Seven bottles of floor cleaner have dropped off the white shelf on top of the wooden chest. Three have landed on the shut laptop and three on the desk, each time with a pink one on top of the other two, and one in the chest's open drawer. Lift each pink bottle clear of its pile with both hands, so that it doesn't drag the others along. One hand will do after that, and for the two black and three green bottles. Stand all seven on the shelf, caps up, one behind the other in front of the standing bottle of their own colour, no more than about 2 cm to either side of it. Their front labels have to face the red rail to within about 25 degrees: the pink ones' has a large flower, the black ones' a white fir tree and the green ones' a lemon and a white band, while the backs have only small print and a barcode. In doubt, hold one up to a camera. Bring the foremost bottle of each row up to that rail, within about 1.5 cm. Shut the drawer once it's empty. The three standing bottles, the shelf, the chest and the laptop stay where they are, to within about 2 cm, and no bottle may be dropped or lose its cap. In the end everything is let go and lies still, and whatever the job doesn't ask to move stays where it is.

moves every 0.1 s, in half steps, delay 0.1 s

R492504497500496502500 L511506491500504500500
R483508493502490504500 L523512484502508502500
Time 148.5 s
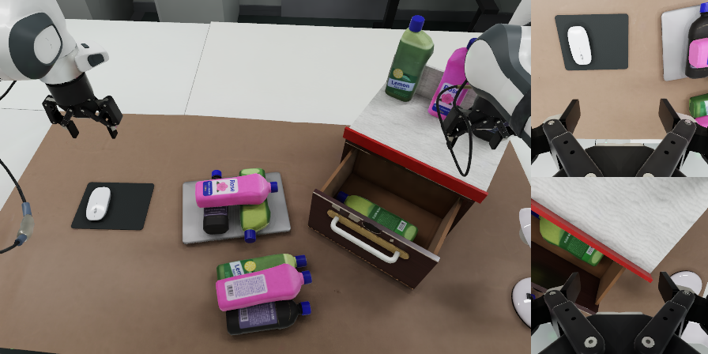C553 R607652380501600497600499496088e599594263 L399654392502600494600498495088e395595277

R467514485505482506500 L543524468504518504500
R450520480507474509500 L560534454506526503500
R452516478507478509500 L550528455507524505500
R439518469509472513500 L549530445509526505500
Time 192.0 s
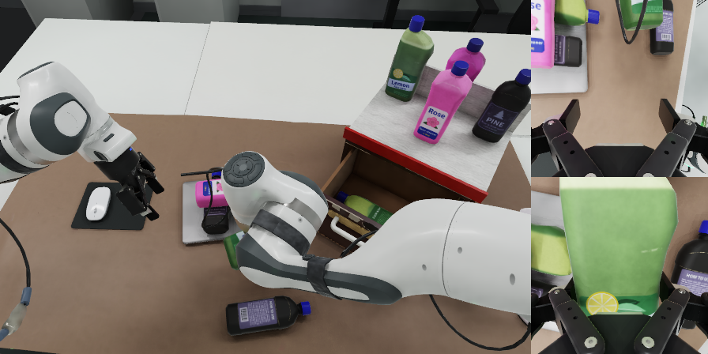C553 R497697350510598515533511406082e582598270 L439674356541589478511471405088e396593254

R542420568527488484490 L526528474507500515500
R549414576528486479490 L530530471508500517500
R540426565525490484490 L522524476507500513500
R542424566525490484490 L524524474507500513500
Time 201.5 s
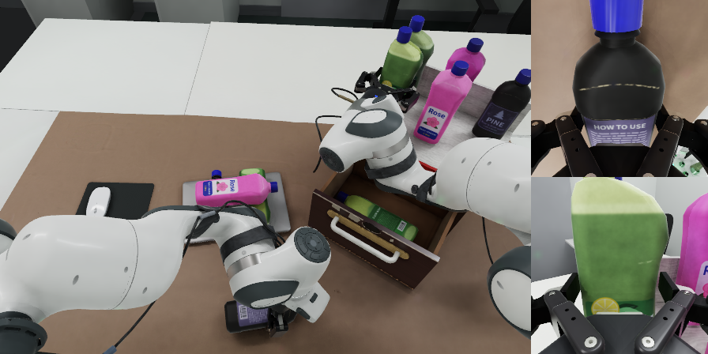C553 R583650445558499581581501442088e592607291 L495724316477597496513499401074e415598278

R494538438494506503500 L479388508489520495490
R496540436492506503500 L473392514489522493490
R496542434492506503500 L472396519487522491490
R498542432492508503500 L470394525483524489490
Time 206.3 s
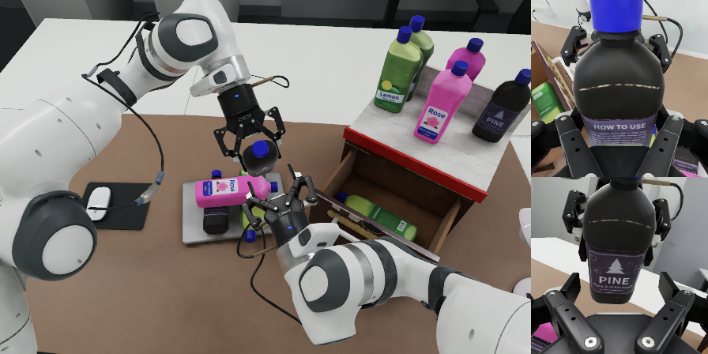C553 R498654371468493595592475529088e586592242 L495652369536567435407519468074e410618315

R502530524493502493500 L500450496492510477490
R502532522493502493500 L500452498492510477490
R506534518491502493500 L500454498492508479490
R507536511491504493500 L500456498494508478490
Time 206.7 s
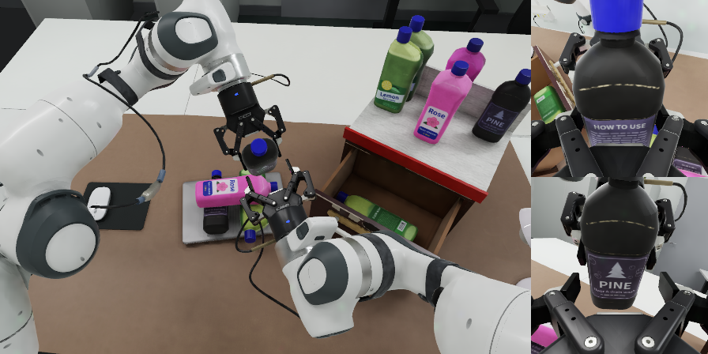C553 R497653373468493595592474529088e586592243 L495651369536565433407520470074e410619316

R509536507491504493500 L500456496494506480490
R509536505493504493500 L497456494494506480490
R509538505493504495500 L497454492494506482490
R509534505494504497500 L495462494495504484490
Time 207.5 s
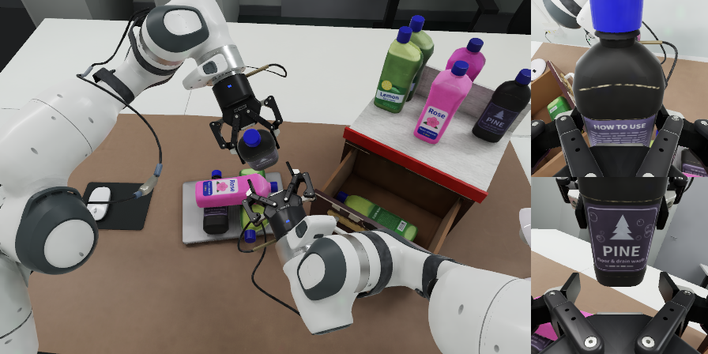C553 R497658375469497595591472530088e585592246 L494645369540560431408528472074e409620318

R502494496 L504504498
R504494498 L504502498
R504492498
R504492498
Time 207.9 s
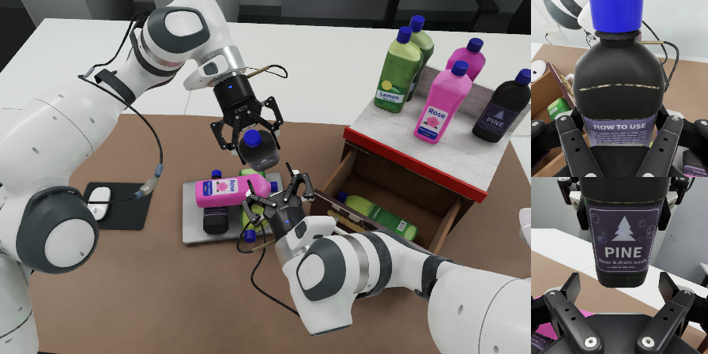C553 R497658374469498595592473529088e585592246 L495645369540560431408528472074e409621318

R504494498
R504494498
R504496498
R504496498
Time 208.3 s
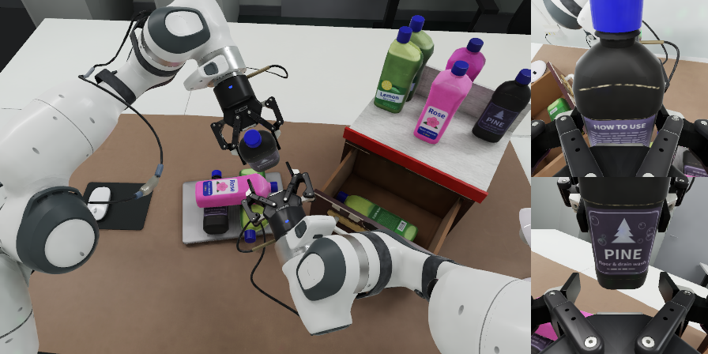C553 R497658374469497595592473529088e585592246 L495645369540560430408528472074e409621318

R504498498
hold
R504502500
R504504500
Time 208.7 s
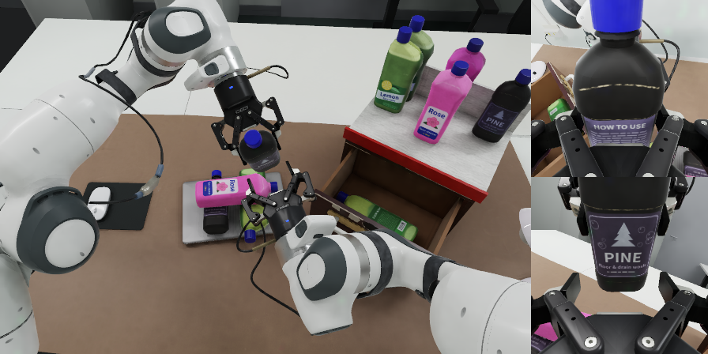C553 R498657374469497595592473529088e585592245 L495645369540560431408528472074e409621318

R504504500
R502504500
R502504498
hold
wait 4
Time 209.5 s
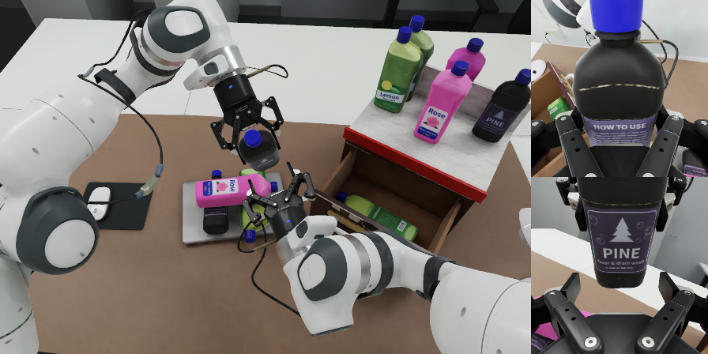C553 R498658374469498595592473529088e585592246 L495645369540561431408528472074e409620318

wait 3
R493498515500498498500
R487500529498496498500
R480496540
R470494549498494498500
R463494556498492498500
R459496560498492496500
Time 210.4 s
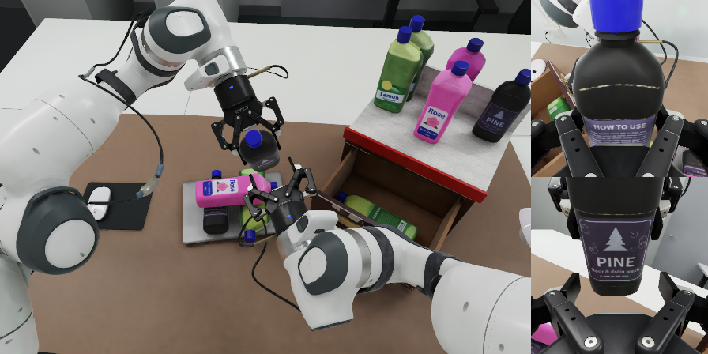C553 R498655377470497595592473528088e585592247 L495645369540560431408528472074e409620318

R461498560498494496500
R463498558498494496500
R468500549498494498500
R472502541498494498500
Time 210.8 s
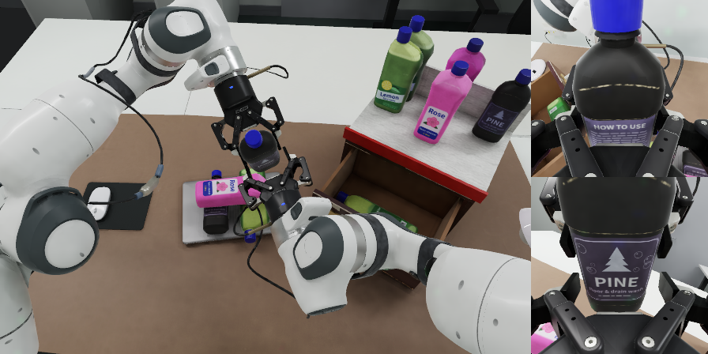C553 R495653382470497595592473529088e585592251 L495645369540561431408528472074e409620318

R477504532498494498464
R478506526498494498464
R487508515498494498465
R495508509498494498480
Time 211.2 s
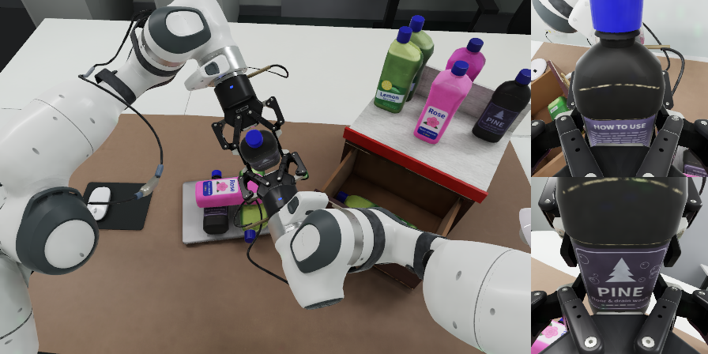C553 R494652383469498595592473529072e584593253 L495645369540561431408528471074e409620318

R498510504498494498480 L496502496
R502510500498494498480 L495502494
R502510498500494498490 L495502494500502500515
R502510498 L495500494500502500515
R498508504 L496498498500502500515
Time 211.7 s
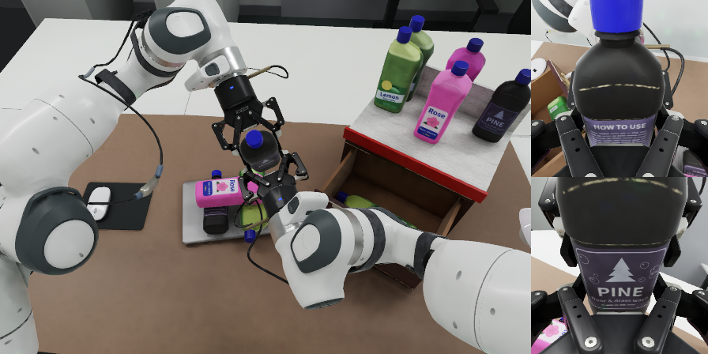C553 R494653383469499595592473530072e584593253 L496646369540561431408528471079e409620317

R493504511 L496496504500502500509
R495486507 L497500510
R496478502504496502490 L497502516
R505478489504496502490 L492500527
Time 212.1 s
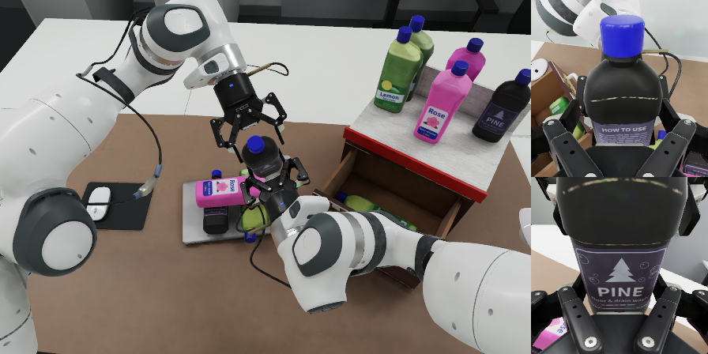C553 R495657382469501595591472530072e585593252 L495643369540561432409528471088e409620317

R514480477506496501490 L491498537
R522486452506496501490 L482502544496496504500
R526490429506496503490 L476510550499490506500
R546490428507502505490 L475526553499480512500
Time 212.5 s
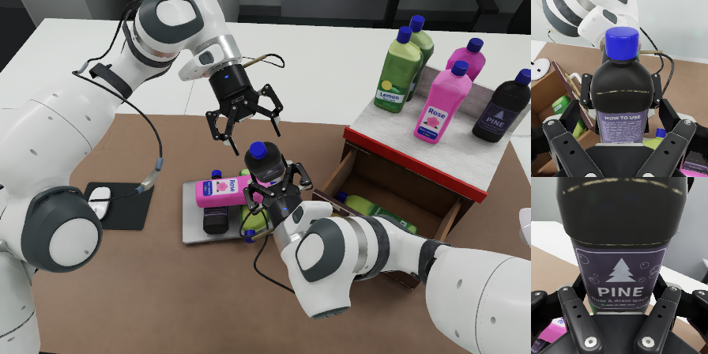C553 R498660378468503595591471531072e585592248 L493640372542561433409528469088e409622319

R562486432509508507490 L470534549501472516500
R560478452509510507490 L476532542501474516500
R570466480511518507490 L477538530501474516500
R579458503511524509490 L478542520502474518500
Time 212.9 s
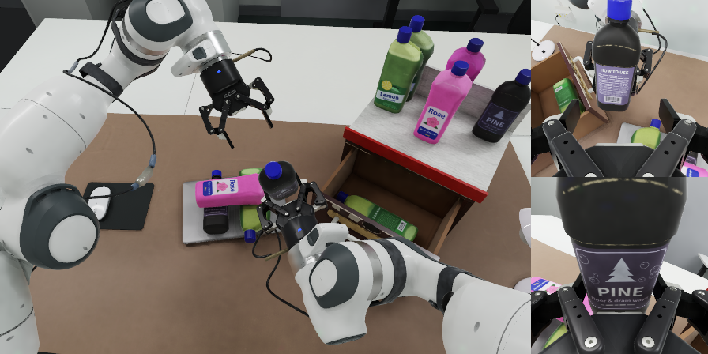C553 R507663370473504596592472527072e587592239 L490642378547564438412523458088e407621318

R586454520509528509490 L479550516502472518500
R566456520509522505490 L483544510501480514500
R569456526508522503490 L480546506501478514500
R575454529508524503490 L479550508501476514500
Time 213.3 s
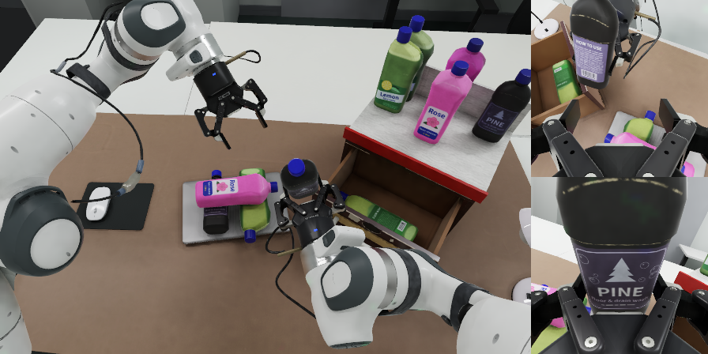C553 R518662372484504599595475516072e588592235 L487646381549567445417518448088e404615313

R587454534508526503490 L479556510501474514500
R571456528510520501490 L482546504501480512500
R573454528510520501490 L482548502501478510500
R577454527508522501490 L482550504501476512500
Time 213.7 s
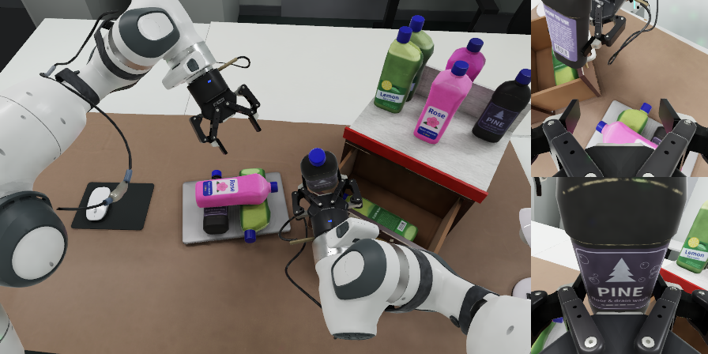C553 R529661376495504600597476505072e589592234 L484651382551571451422514439088e402609307

R587454530508526501490 L480554506501472512500
R569454526508520499490 L484546501499480510500
R571456526508520499490 L484546499499478510500
R577456527508520499490 L484548501501476512500
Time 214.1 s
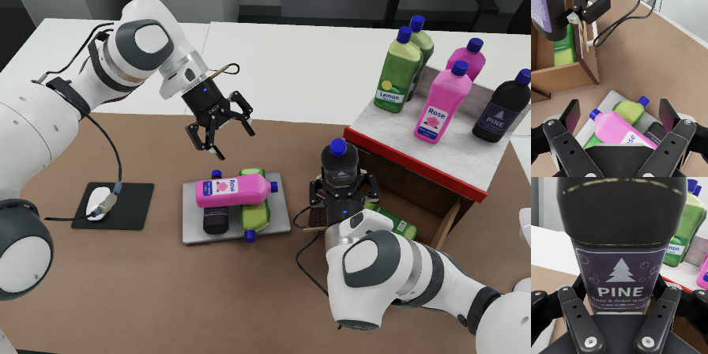C553 R541660380506505600597478495072e589592234 L481656383553573458430511430088e401605301

R587456530506524501490 L482554504501474512500
R570456524506518499490 L486544501501480510500
R574456521506518499490 L486544499501480510500
R576456521506520499490 L484544503501478510500
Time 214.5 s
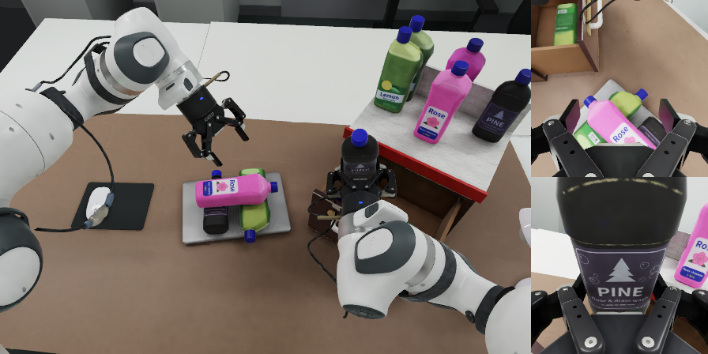C553 R552659383516506598597479486072e590592234 L478662385554576465438508422088e400602296

R588456522504522502490 L484548505501474512500
R572458520504518500490 L488540501501480510500
R574458519504516500490 L488542501501480510500
R578460519502518500490 L486542501501478510500
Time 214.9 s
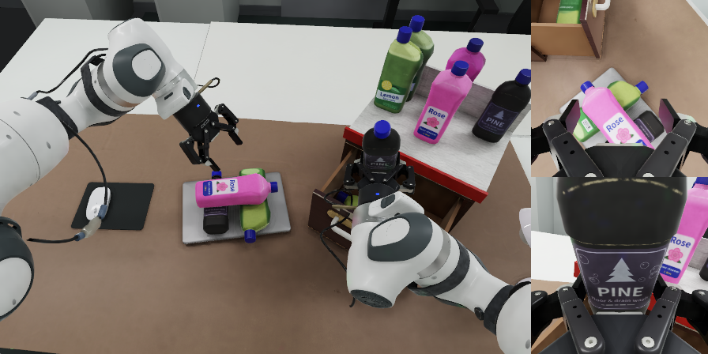C553 R564657386526508596595481476072e590592233 L475667386554579471448505415088e400600292

R588462520502520502490 L482546506503476512500
R568462518502516502490 L488538501503482510500
R570464518500514502490 L488538501501480510500
R574464519498514502490 L486538503501478510500
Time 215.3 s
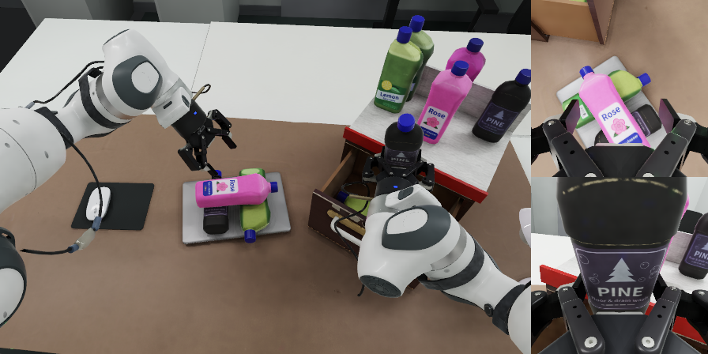C553 R576657387535510593593483467072e591592233 L472672387553582478458503409088e400599288

R586464522498516504490 L484542505501476512500
R568462520500514502490 L488536503501482510500
R570462522500514504490 L488536503501482510500
R572466524498514504490 L488538505503480512500
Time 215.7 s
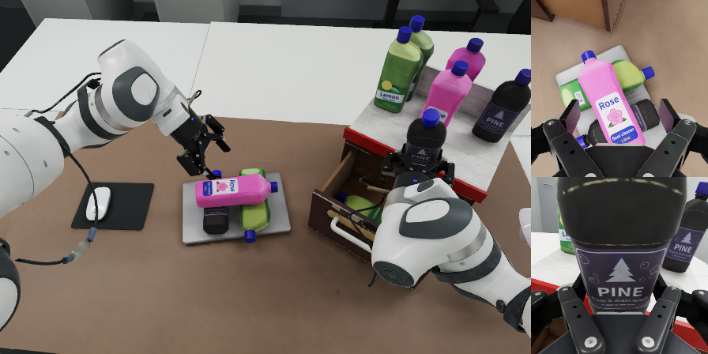C553 R588657388542513590590485459072e592592233 L469677388553584485470502405088e400598285

R585466524497516506490 L487542507503476514500
R568466524498512504490 L490536503503484512500
R573470526496512504490 L490536501501484512500
R575474525497512506490 L488536503501482514500
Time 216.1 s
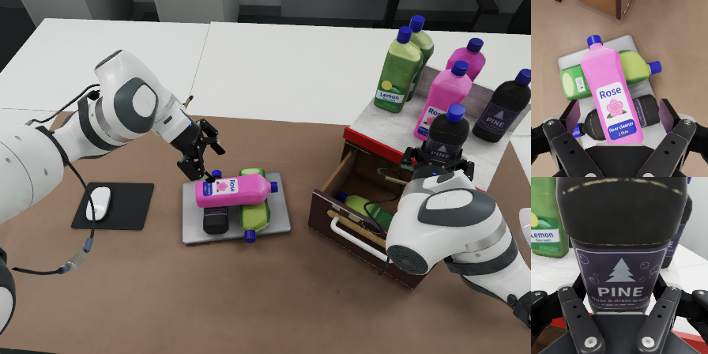C553 R600657389549518586587488453072e593591234 L467681390551585491482501402088e400597283

R587478528495512509490 L487540507501478516500
R569478528497510506490 L490536505501484516500
R573484532495510509490 L492538503501484516500
R576492537495510512490 L494540503503482516500
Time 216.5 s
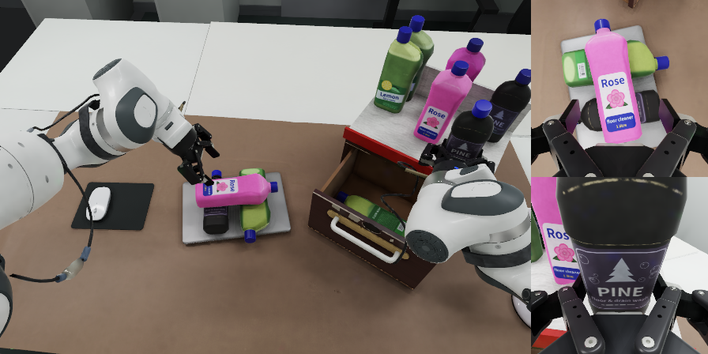C553 R612657389553524581585492447072e594591234 L464685391549587497494499400088e400596281

R582500543493510515490 L496544504504480518500
R570498544493508511490 L500538500503486516500
R561504553493506509490 L506540497501490514500
R549506558495504509490 L508538497501492512500
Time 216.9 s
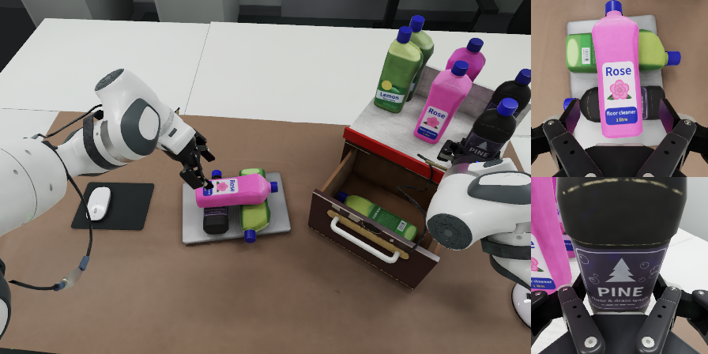C553 R622659390555531578582498443072e595591237 L462690392545589502506499400088e401596281

R541506559495502509490 L508540499501492512500
R539506557495502507490 L510538499503494512500
R533500553496502504490 L514532499503498512500
R529498550 L516530499503502510500
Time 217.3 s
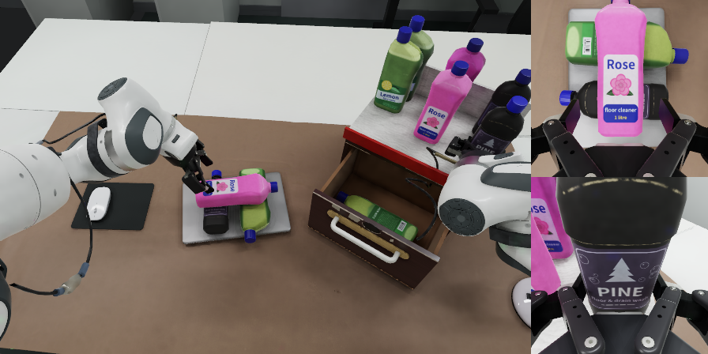C553 R627663394554536576581501441072e596591242 L461695392543590505512499401088e401596280

R522496548 L518528500503504508500
R520494544 L518528500503506508500
R520494544 L518530502501506508500
R522494544 L520530502501506506500
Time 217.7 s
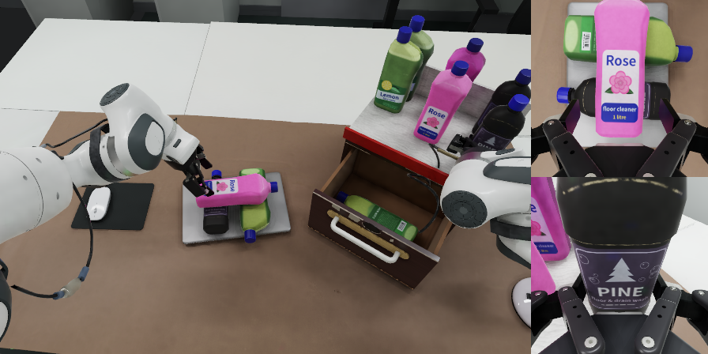C553 R628664396555538575580502441072e597591246 L460697391542591505514500401088e401596280

R522494544 L522532504503506506500
R520492542 L523528506503506506500
R516490539502496496490 L525526506503508506500
R513488535502496496490 L525520506501508506500
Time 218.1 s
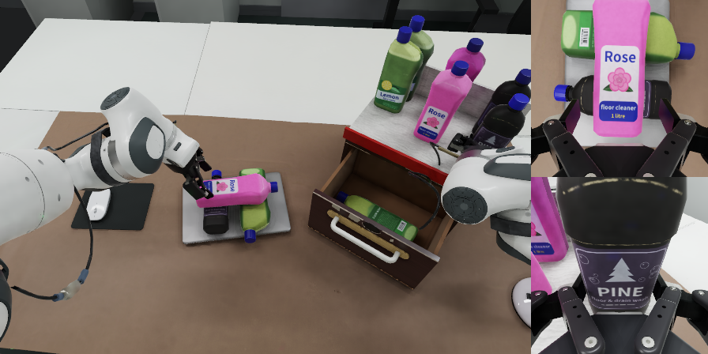C553 R630665398555538574580502440072e598591248 L460699391541591506514500401088e401596280

R513486533503496494490 L525518508501508506500
R513484531503496494490 L525518508501508506500
R513484531503496494490 L525518508501508506500
R510486527504498496490 L525514510500506504500
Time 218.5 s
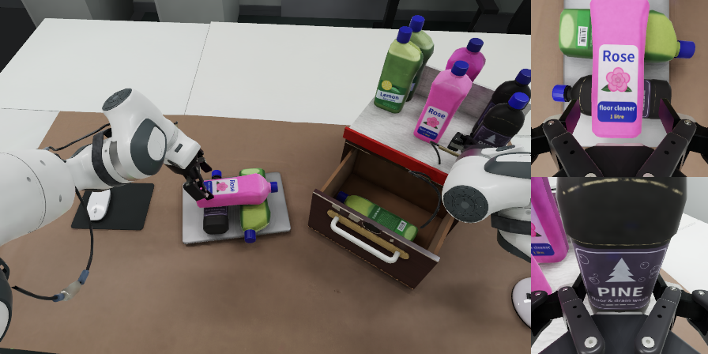C553 R630664399555538575581501441072e598591249 L460700391540592505512500401088e401596281

R506492522 L519508510
R501498512 L511502511
R496500504 L503498510
R496500498 L498496504
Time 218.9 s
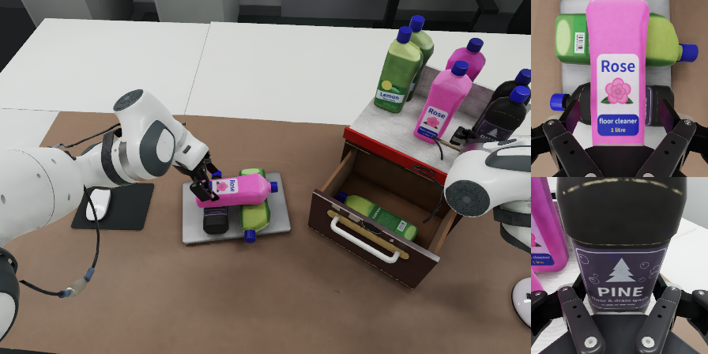C553 R632664403555536576581501441072e598591251 L463701392539592505511501401088e402597284

R497498494 L496496498
R497496494 L496496496
R499496494 L493498495
R501496494 L493498495
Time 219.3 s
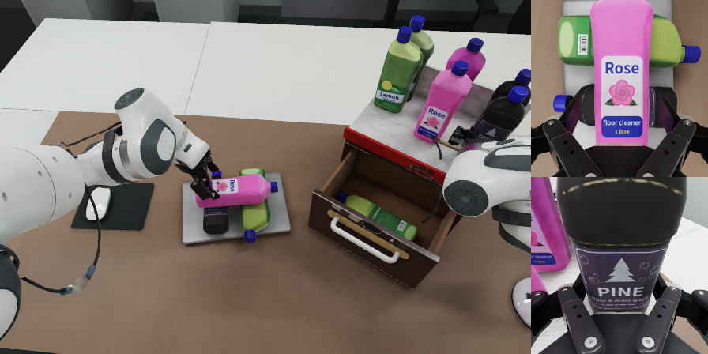C553 R631664403554536576581501441072e598591252 L463701393539592505511501401088e402597284

R501496494 L493498495
R501496494 L493498495
R499496494 L495498494
R499496494 L495498494
R499498494 L495498494
R499498494 L495498494
R499502494 L497498494
R499504494 L497498494
R499504494 L499498494
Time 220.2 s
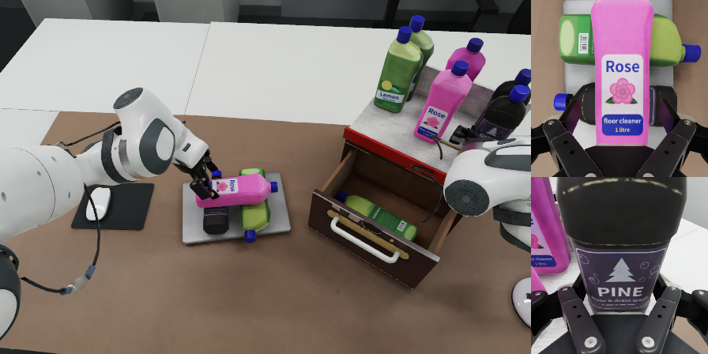C553 R631663403554536576581501441072e598591251 L463701393539592505511501401088e402597284

R500504496 L497500494
L498502496
hold
hold
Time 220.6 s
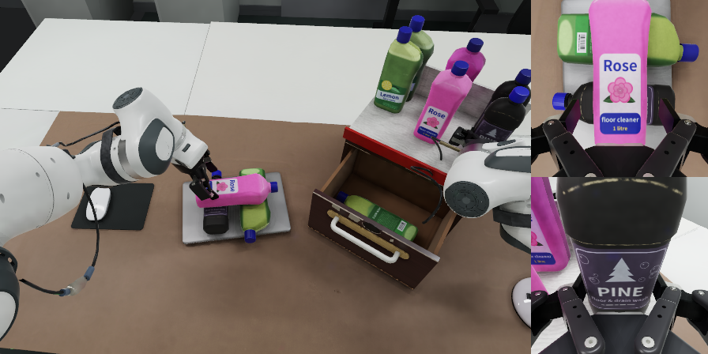C553 R631664402554536576581501441072e598591251 L463701392539592505511500401088e402597284

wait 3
R495504490498500498490
R488508481
R489514485498502498490
R491518491
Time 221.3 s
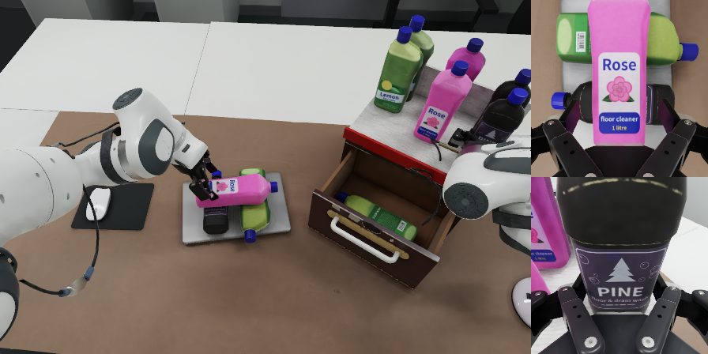C553 R630665401554537576581500442072e598591251 L463701392539592504511500401088e402597284

R500516496498504498490
R504512502
R504508498
R501504492
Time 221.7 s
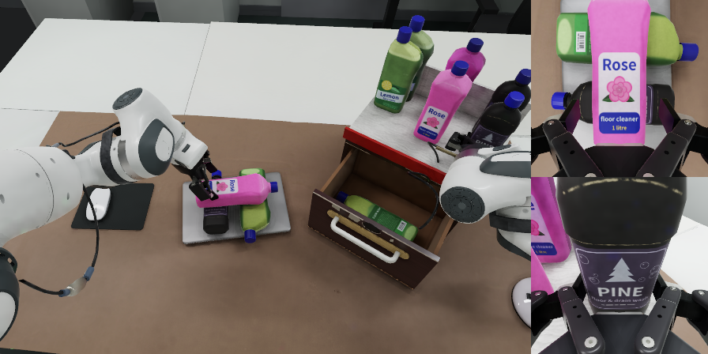C553 R629666400554537575581500442072e597591250 L463701392539592504511500401088e402597284

R501504492
R501502490
R499502490500504498516
R499502490500504498516
R497502490500504498516
R497506490498504500510
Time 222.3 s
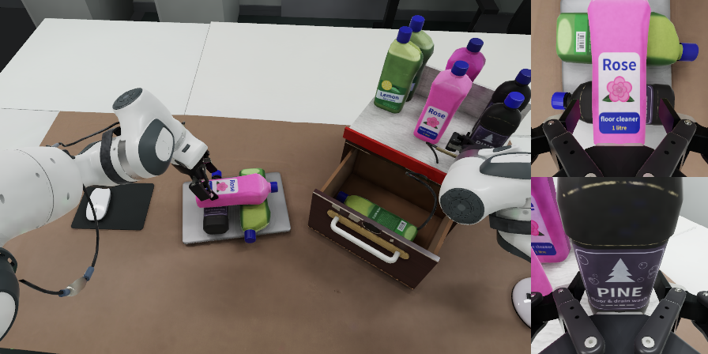C553 R629664399555535576581500441088e597591249 L463701392539592504511500401088e402597284

R495518488
R495528486494504503500
R492532483494504503500
R492532479494504503500
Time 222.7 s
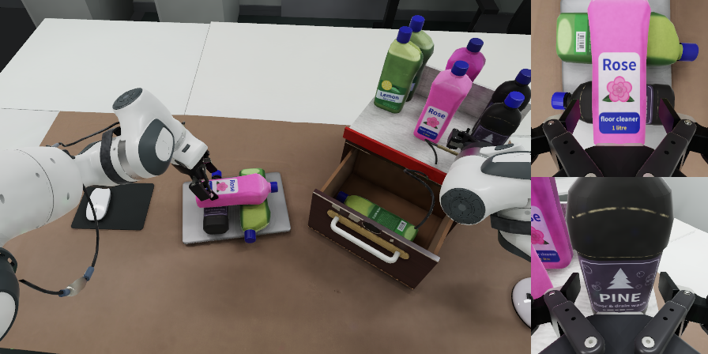C553 R629662399555534576581500441088e597591247 L463701392539592504511500401088e402597284

R490532473494504503500
R487530467494504503500
R482528459494504503500
R478528454494504503500
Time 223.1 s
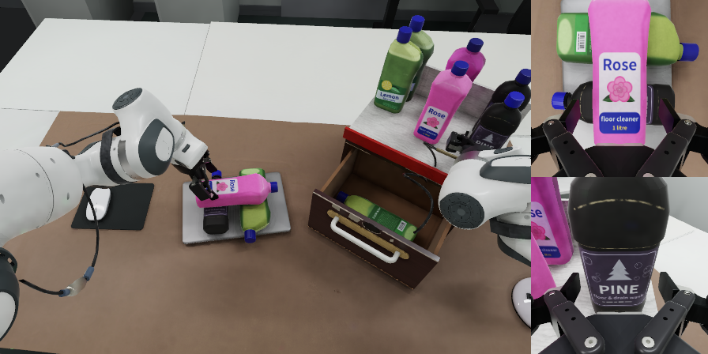C553 R627662396555534576581499442088e596591244 L463701392539592505511500401088e402597284

R471530444494504503500
R464530437494506505500
R448528440494506505500
R435524448494506503500
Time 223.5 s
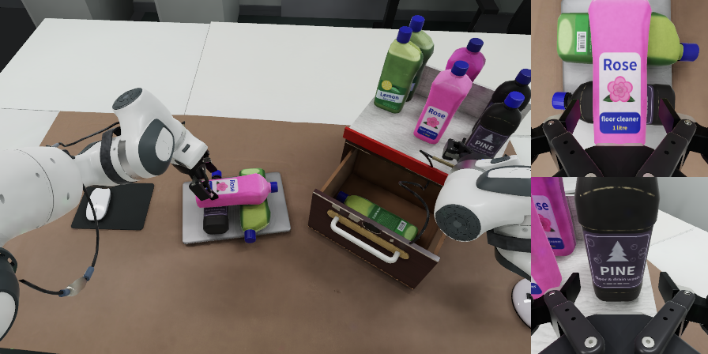C553 R623662390555534576581500441088e595591238 L463701392539592505511500401088e402597284

R421518467491506509500
R412516482487508515500
R421516493488508517500
R420516503486510521500
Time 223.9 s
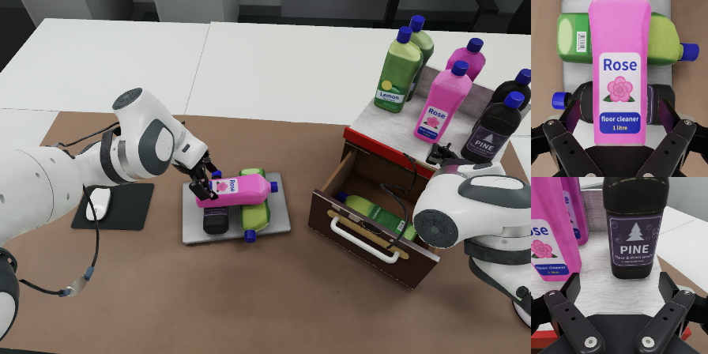C553 R610661386555538575579505439088e593591233 L463701392539592505511500401088e402597284

R417514514484512528500
R412514522483512530500
R406516529483512530500
R403524535481512532500
